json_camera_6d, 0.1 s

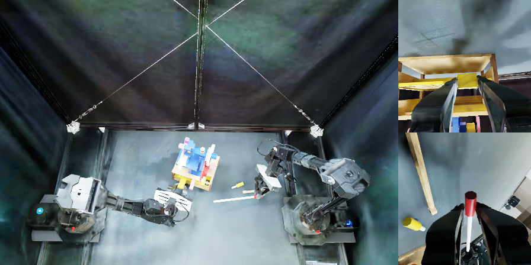R 246 265 1187, -29 88 38, 22 44 -87, 13. L -79 231 1199, 20 -27 94, -95 -29 11, 24. Camera 1231, 3 -45 -89
{"right": {"position": [0.246, 0.265, 1.187], "rotation": [0.931, 0.172, 0.322, 0.218, 0.445, -0.869], "gripper": 0.013}, "left": {"position": [-0.079, 0.231, 1.199], "rotation": [-0.241, 0.918, 0.315, -0.950, -0.289, 0.115], "gripper": 0.024}}

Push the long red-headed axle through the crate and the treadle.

{"right": {"position": [0.267, 0.251, 1.206], "rotation": [0.895, 0.437, 0.085, -0.078, 0.343, -0.936], "gripper": 0.000}, "left": {"position": [-0.079, 0.231, 1.199], "rotation": [-0.240, 0.918, 0.316, -0.951, -0.288, 0.115], "gripper": 0.013}}
